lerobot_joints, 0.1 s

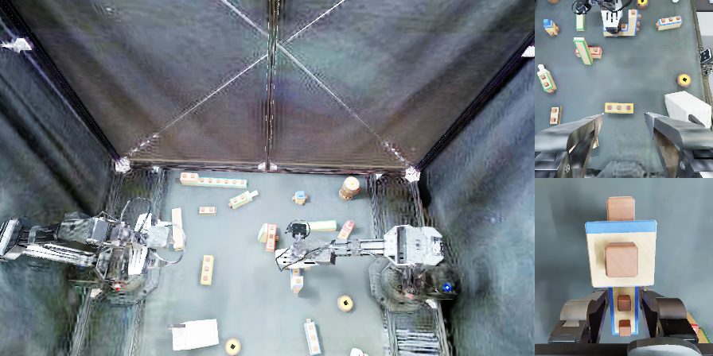R joints -7 10 24 0 54 84, 39 -107 46, 0 1 -100, 1 100 1, 31. L joints -1 -47 23 1 79 -2, 2 257 330, 1 -56 -83, -100 -1 0, 46. Camera -220 6 1246, 44 0 -90, 3 -100 2
{"right_j1.pos": -7.4, "right_j2.pos": 10.1, "right_j3.pos": 23.6, "right_j4.pos": 0.1, "right_j5.pos": 54.5, "right_j6.pos": 83.6, "right_grip.pos": 51, "left_j1.pos": -1.0, "left_j2.pos": -47.4, "left_j3.pos": 23.5, "left_j4.pos": 1.3, "left_j5.pos": 79.1, "left_j6.pos": -2.3, "left_grip.pos": 76}

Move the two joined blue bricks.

{"right_j1.pos": -7.7, "right_j2.pos": 10.7, "right_j3.pos": 23.5, "right_j4.pos": 0.4, "right_j5.pos": 54.4, "right_j6.pos": 83.1, "right_grip.pos": 0, "left_j1.pos": -1.0, "left_j2.pos": -47.4, "left_j3.pos": 23.5, "left_j4.pos": 1.3, "left_j5.pos": 79.1, "left_j6.pos": -2.3, "left_grip.pos": 77}
